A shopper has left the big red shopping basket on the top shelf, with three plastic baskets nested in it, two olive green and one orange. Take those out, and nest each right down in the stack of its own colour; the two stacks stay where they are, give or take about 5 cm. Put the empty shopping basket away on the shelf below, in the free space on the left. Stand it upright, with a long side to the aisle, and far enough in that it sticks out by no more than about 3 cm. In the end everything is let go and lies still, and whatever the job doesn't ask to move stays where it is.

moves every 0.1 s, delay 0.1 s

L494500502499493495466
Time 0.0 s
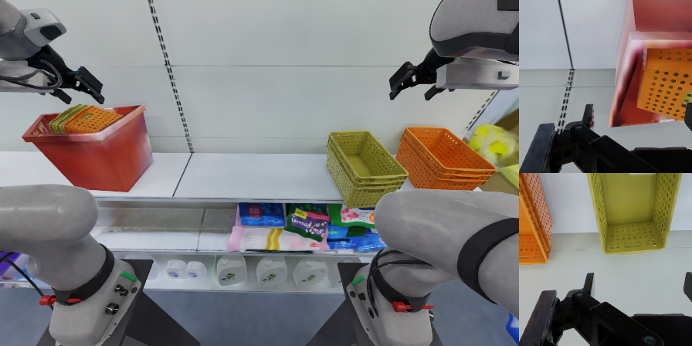C543 R599563391501588547400499503088e582520242 L383567393499590544400499501088e398519246

L487500503498486490466
L476500506496475482466
L469498510495467476483
L463497513493462472500
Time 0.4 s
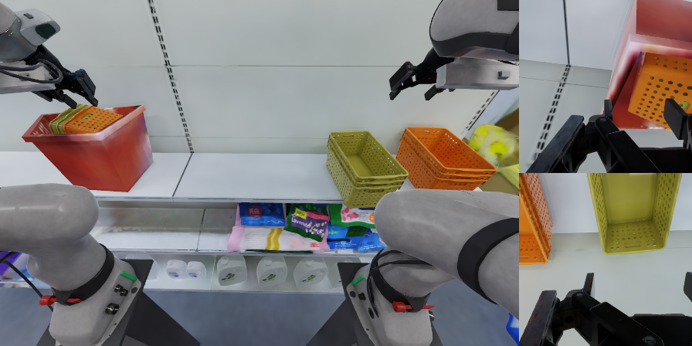C543 R599563391501588547400499503088e582520242 L379568393502590543401509485055e399518248

L461497515490460470500
L462497517487459468500
L463497519486460467500
L464497520484460468500
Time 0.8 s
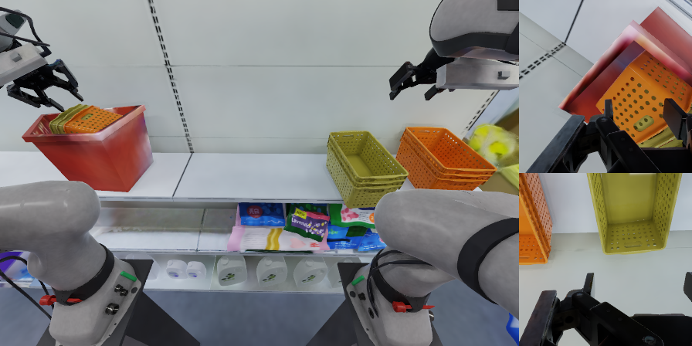C543 R599563391501588547400499503088e582520242 L368568396512592538422533447054e402509258

L464497521482461468500
L465498521479462468500
L465498522478462469500
L465498523475463470500
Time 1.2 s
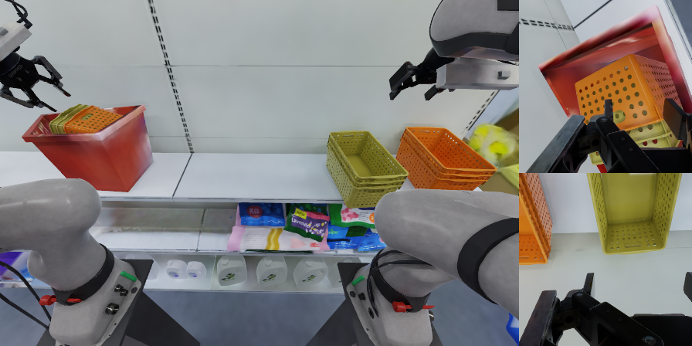C543 R599563391501588547400499503088e582520242 L358569400528591530462539416054e398500275

L466499524474464470500
L466500525472465471500
L466501525471465472500
L466502525468466473500
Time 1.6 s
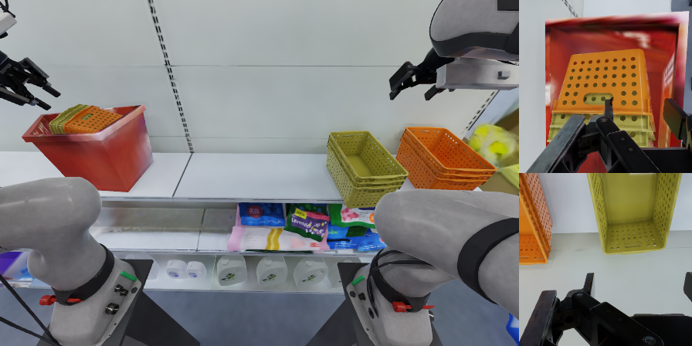C543 R599563391501588547400499503088e582520242 L348570404545587520507519402054e391495296

L467502525467467474500
L468502525465469475500
L468503525464470476500
L468505525463472477500
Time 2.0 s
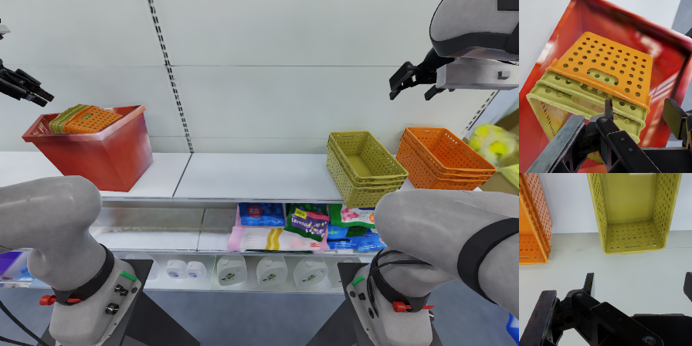C543 R599563391501588547400499503088e582520242 L340572409562578511540480411054e380497318

L468506525462473477500
L469508525460474478500
L469509524458476479500
L470510523457478480500
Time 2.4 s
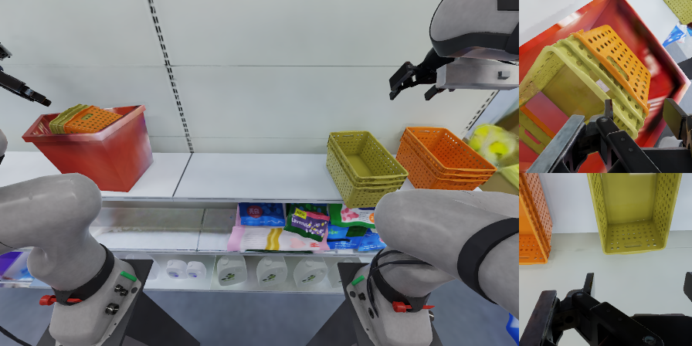C543 R599563391501588547400499503088e582520242 L333575414577563503553438441054e368507339

L471511523457480480500
L473510521459482482500
L475510518462485484500
L482506512475491490500
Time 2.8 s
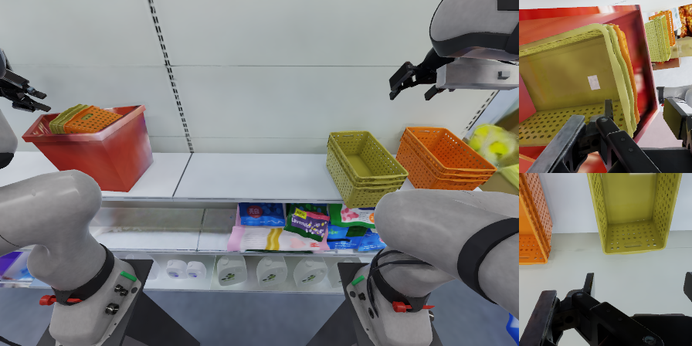C543 R599563391501588547400499503088e582520242 L326579419589545499545411487054e353523352

L489501508486496495500
L495495504494499498500
L499488504
L501487503
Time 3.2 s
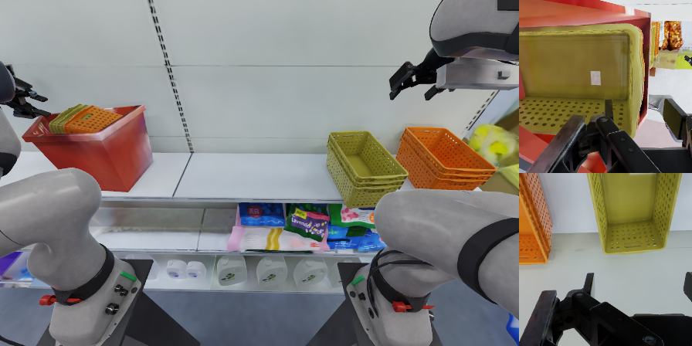C543 R599563391501588547400499503088e582520242 L322583421592539496539408504054e345534356

L501489503
L500493502
L500496501
hold
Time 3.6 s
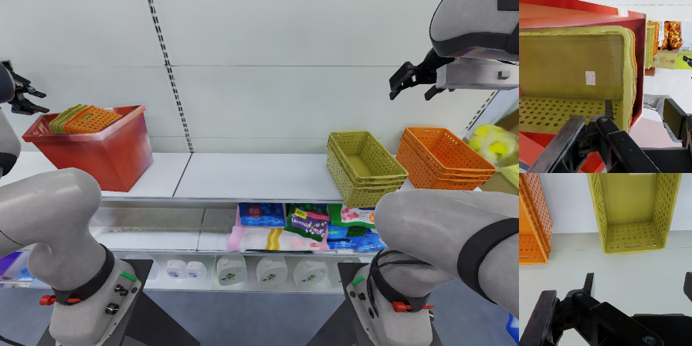C543 R599563391501588547400499503088e582520242 L322580422592539496539408505054e345535355

hold
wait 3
L512507498
L524511495500499499500
L535516494
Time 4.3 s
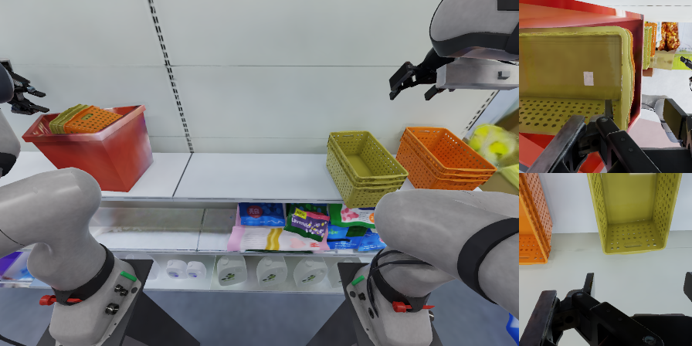C543 R599563391501588547400499503088e582520242 L323580422593538497538408505054e346534355

L542517492501499499500
L545516489
L545515485
L544514484502500503500
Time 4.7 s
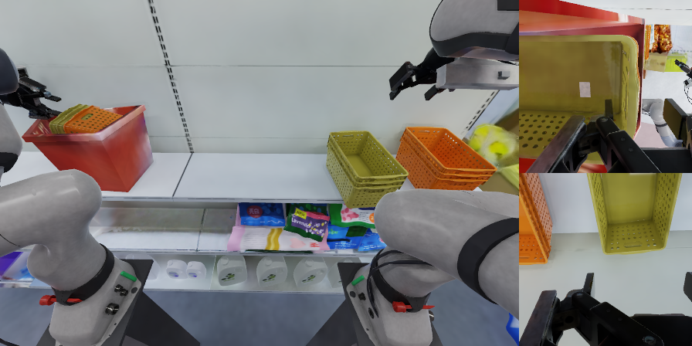C543 R599563391501588547400499503088e582520242 L333585424594534497534406506054e351529356

L543515483502500504500
L541515483502500504500
L539515483502500504500
L528511483502501504500
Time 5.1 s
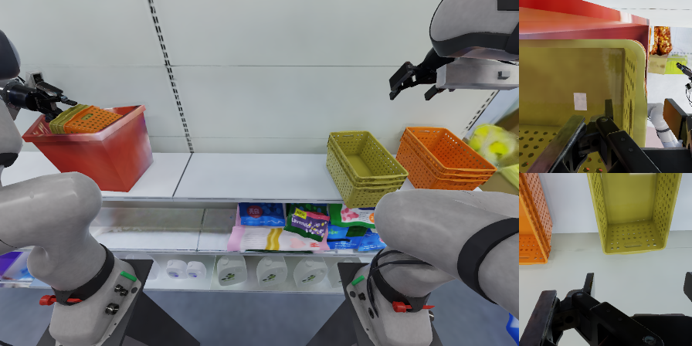C543 R599563391501588547400499503088e582520242 L344589424594533499533406506054e359522355

L517507483502501504500
L508505484502502504500
L503504485502502504500
L502504486502502505500
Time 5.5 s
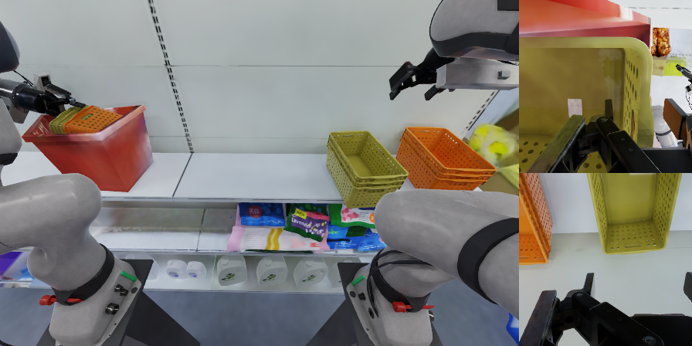C543 R599563391501588547400499503088e582520242 L349590423595533499533406507054e362518354

L502504486502502505500
L503502489501501504500
L503500492
L503500496
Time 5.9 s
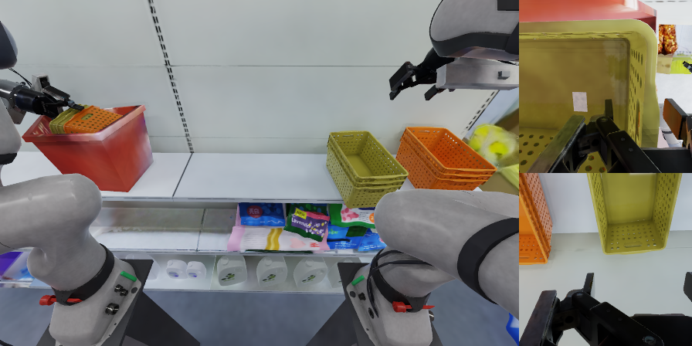C543 R599563391501588547400499503088e582520242 L349591420593536499536407505054e363517352

L501501499
L500502500
L499503501
L498502501
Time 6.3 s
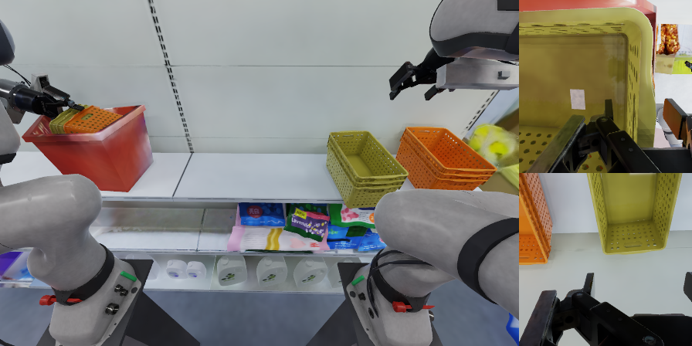C543 R599563391501588547400499503088e582520242 L350591419593537499537407505054e365515351

L498502502
L498501502
L498501502
L498501502
L498501502
L498501502
L498501502500501500460
L497501502500501500460
L498500501500501500460
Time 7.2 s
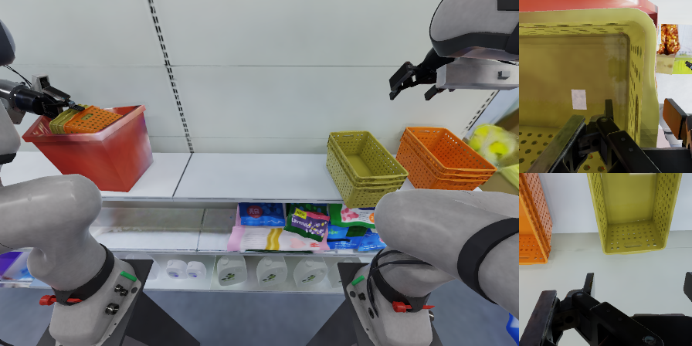C543 R599563391501588547400499503088e582520242 L350591420593537499537407505045e364515351

L499499500500500499463
L500498499500500499479
L500499499500500499486
L499502499500499500491
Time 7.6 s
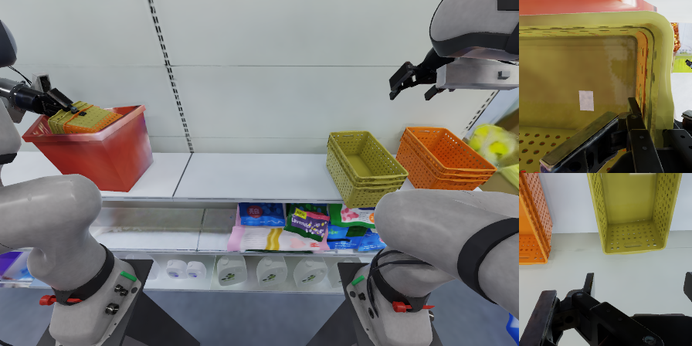C543 R599563391501588547400499503088e582520242 L350591420593537498537407504009e364516352

L499502499500499500492
L499502499500499500492
L499502499
L500487499
L500473499
L500452499
L501431499
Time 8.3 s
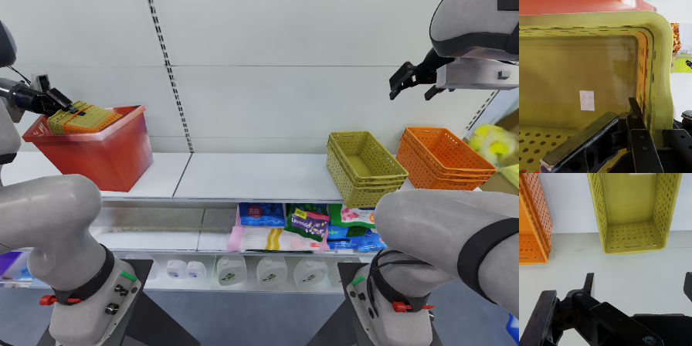C543 R599563391501588547400499503088e582520242 L349590420593537498537407504008e364516351

L503415499
L503406499
L504405500
L505407501
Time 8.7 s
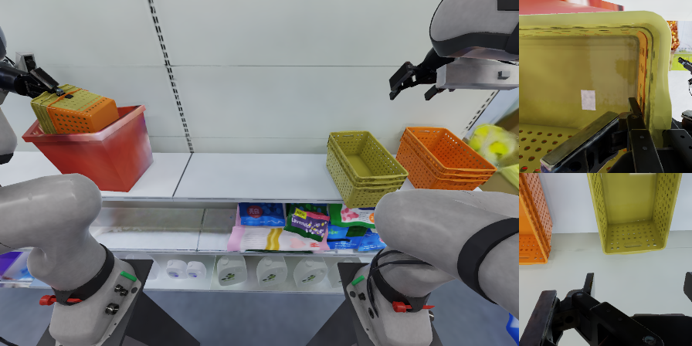C543 R599563391501588547400499503088e582520242 L348572420592539497539408505008e365513348

L507410500501499498492
L509412499502500498492
L514413493503503500492
L519413487505505502492
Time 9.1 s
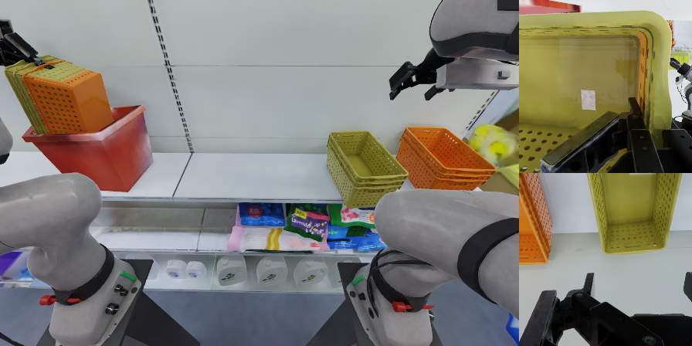C543 R599563391501588547400499503088e582520242 L348550419592539497539408504008e366510344

L530413476508509505493
L539413467511512507493
L550419457514516510493
L557428449516518514493
